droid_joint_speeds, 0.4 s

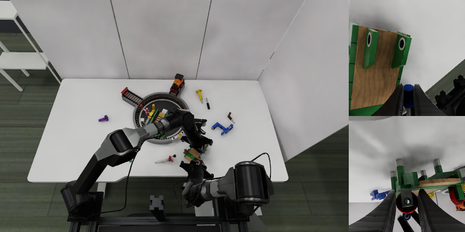R joints 86 98 -24 -65 57 -14, 171 -160 63, 74 -19 -65, 35 93 14, 23. L joints -55 136 -115 -28 63 -21, 222 -177 83, -27 -43 -86, -32 -81 50, 10. Camera -106 -36 939, 51 -2 -86, 1 -100 3

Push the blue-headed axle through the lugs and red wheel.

[0.00, 0.00, 0.00, 0.00, 0.00, 0.00, 1.00, 0.00, -0.01, 0.03, 0.00, -0.02, 0.01, 1.00]
